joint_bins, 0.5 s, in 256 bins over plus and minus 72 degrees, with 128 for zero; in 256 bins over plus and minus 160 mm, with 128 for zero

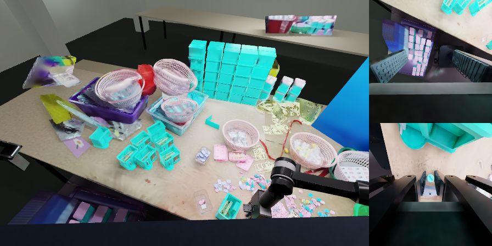R joints -44 31 -109 54 64 -15, 287 -298 23, -1 -1 -100, 96 -28 -1, 17. L joints -35 -1 -114 74 -121 152, 322 455 461, 1 -2 -100, 1 -100 2, 84. Torso joints 351. Base. Camera 108 -3 845, 69 -2 -72, -2 -100 0

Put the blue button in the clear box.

152 125 110 145 147 123 42 128 128 128 128 128 128 255 128 128 128 128
